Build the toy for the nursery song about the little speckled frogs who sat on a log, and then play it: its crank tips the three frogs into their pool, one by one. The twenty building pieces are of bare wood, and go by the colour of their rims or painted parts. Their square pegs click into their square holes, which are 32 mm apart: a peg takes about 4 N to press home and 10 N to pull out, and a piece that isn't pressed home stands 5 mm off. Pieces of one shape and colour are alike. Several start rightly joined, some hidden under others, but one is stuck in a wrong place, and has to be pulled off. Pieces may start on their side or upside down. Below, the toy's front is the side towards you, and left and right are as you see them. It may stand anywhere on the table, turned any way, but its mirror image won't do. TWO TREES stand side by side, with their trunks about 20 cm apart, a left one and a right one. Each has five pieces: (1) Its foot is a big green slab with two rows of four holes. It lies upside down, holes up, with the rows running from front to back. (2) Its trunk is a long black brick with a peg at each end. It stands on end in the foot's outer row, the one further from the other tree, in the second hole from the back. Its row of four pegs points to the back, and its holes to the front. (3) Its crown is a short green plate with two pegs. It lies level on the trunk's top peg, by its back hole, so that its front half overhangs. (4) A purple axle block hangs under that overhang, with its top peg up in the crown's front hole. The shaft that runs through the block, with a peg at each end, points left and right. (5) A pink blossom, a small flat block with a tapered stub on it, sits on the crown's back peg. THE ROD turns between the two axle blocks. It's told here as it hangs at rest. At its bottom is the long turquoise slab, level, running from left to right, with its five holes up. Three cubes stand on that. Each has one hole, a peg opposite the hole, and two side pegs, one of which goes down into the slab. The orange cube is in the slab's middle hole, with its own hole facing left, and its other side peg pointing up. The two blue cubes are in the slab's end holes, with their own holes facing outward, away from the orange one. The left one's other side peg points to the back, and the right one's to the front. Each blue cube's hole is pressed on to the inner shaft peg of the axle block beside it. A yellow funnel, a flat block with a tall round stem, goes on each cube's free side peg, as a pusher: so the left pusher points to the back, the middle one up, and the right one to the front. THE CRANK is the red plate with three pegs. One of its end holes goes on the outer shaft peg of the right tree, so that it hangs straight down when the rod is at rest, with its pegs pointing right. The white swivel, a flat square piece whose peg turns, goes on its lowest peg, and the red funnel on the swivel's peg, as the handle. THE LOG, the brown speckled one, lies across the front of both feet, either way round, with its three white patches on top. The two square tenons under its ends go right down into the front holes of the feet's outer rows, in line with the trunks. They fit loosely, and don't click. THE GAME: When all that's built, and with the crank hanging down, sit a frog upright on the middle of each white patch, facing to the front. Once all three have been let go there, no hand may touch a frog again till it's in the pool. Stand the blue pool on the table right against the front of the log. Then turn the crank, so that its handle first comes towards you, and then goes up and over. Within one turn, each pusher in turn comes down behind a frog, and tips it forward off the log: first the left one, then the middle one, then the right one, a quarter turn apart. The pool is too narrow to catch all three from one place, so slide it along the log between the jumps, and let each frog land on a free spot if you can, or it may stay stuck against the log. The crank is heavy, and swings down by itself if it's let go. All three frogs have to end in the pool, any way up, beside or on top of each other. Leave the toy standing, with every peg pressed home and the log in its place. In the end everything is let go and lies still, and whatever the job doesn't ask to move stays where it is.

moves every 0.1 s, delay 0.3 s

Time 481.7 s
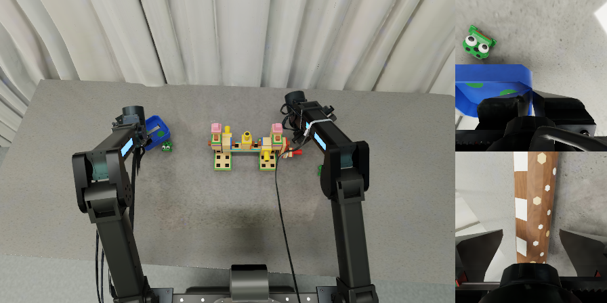C564 R581713372563574525434567466076 L416715363471589536420498440003

L515492486503501501497
L512494485504501501497
L512495477503501502497
L515496471503501502497
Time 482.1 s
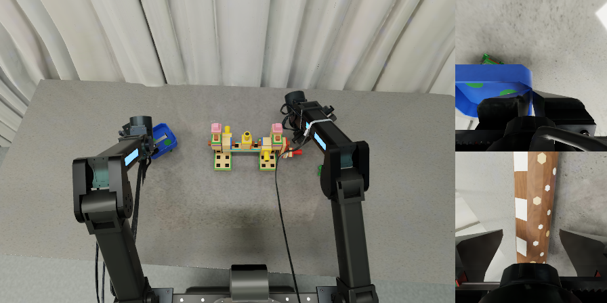C564 R581713372563574525434567466076 L423714354473589537418499443003

L512495483503501501497
L509496483504501501497
L509498476504501501497
L512501470503501501497
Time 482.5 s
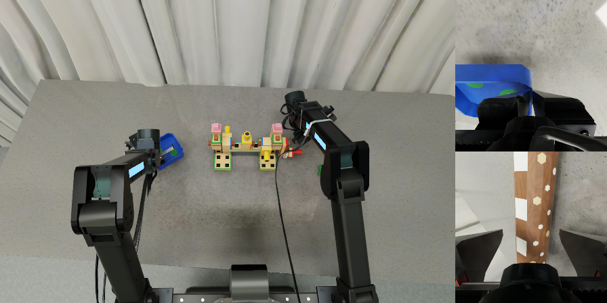C564 R581713372563574525434567466076 L429714344474589538416498446003

L512502471503502501497
L509502471504501501497
L507503470504501501497
L504500482504500501497
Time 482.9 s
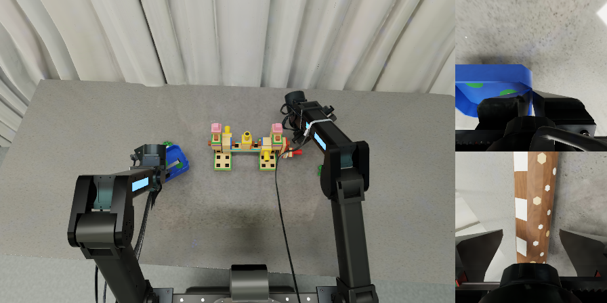C564 R581713372563574525434567466076 L434716332475588539414499449003

L503501485504500501497
L502503485504500501497
L503505482
L502502487503500501497
